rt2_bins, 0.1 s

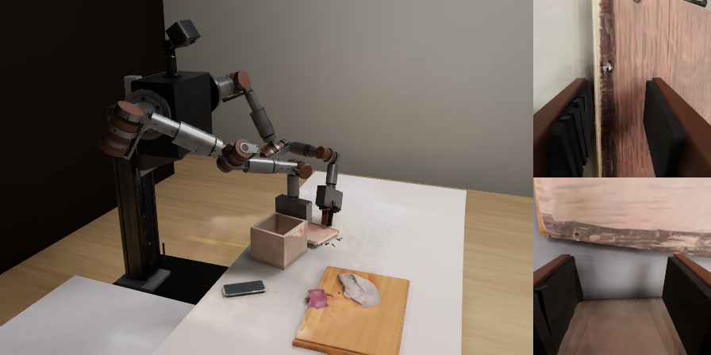R 432 49 45, 2 2 -100, 96 -27 2, 46. L 529 203 37, 4 -52 -85, -35 -81 47, 26. Camera 940 -1679 936, -32 88 -34, 94 34 0

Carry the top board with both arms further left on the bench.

0 128 128 127 128 126 130 91 128 128 127 128 128 128 163
